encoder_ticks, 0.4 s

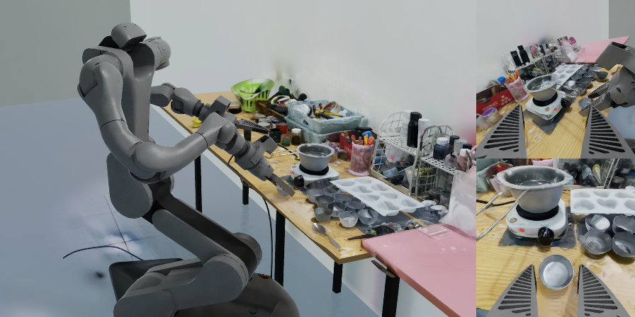R joints -46 -29 -61 -116 77 -56 -38, 490 152 27, 47 53 -71, 75 -66 0, 80. L joints 157 -2 -7 -167 13 24 -12, 362 253 158, 93 -2 -37, -12 -96 -26, 119. Camera 958 -1606 799, -32 88 -34, 94 34 0
1530,1718,1353,728,2923,1412,1610,80,3830,2030,1969,144,2197,2322,1910,119

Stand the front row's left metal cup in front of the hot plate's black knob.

1528,1705,1367,701,2949,1401,1590,81,3830,2030,1969,144,2197,2322,1910,119
